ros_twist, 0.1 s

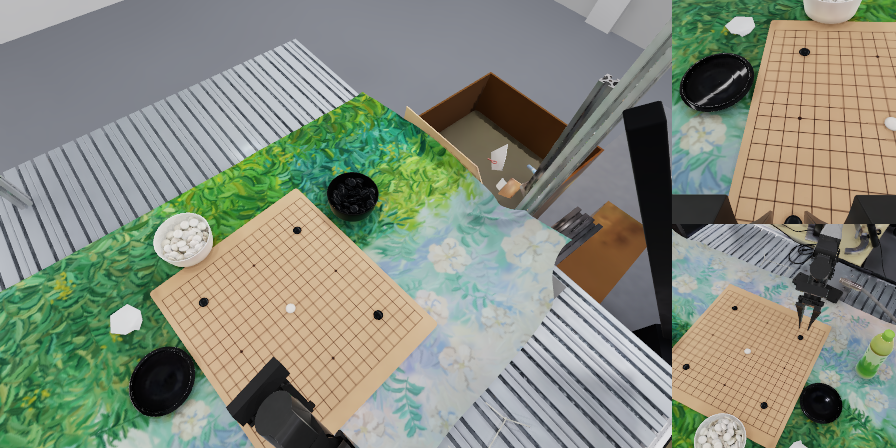R 248 60 74, 73 17 -66, 20 -98 -4, 26. Camera 150 -2 805, 39 -30 -87, -61 -79 0

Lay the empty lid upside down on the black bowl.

twist: {linear: {x: 0.044, y: 0.049, z: 0.014}, angular: {x: 0.58, y: -0.01, z: -0.41}}
gripper: {position: 0.027}
